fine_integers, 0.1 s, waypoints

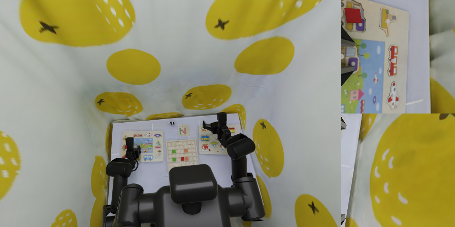R 456 -213 220, 80 15 -58, 17 -99 -3, 107. L 346 306 42, 57 0 -82, -1 -100 0, 31. Camera 51 57 1249, 41 -1 -91, -7 -100 -2
45557,-21303,21970,-26982,-2120,-13837,10660,34644,30622,4182,-29986,109,-9353,3088

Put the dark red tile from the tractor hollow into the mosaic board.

45557,-21303,21970,-26982,-2120,-13837,10660,35774,32552,5182,-29956,-27,-9360,4639
